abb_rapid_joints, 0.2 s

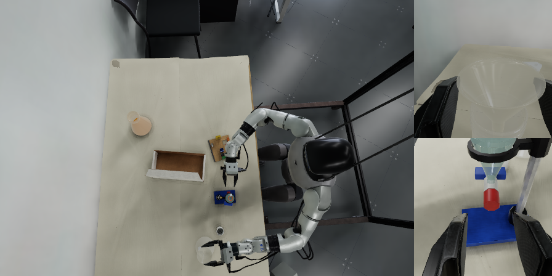R joints -61 -41 59 14 50 9 41, 308 45 93, 13 93 -35, 99 -14 -1, 35. L joints -40 59 -32 30 -69 -12 8, 447 313 151, 100 5 -1, 5 -100 1, 59. Camera 417 89 1143, -2 -25 -97, -100 10 0
T_ROB_R: MoveAbsJ [-60.6,-41.2,58.8,13.7,50.4,9.0,40.9], vmax, fine, tool0;
T_ROB_R: g_MoveTo 35.1;
T_ROB_L: MoveAbsJ [-39.7,59.1,-32.3,30.3,-68.9,-11.7,8.0], vmax, fine, tool0;
T_ROB_L: g_MoveTo 58.6;

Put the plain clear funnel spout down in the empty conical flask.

T_ROB_R: g_MoveTo 36.5;
T_ROB_L: MoveAbsJ [-39.6,59.1,-32.3,30.3,-69.0,-11.8,7.7], vmax, fine, tool0;
T_ROB_L: g_MoveTo 49.1;
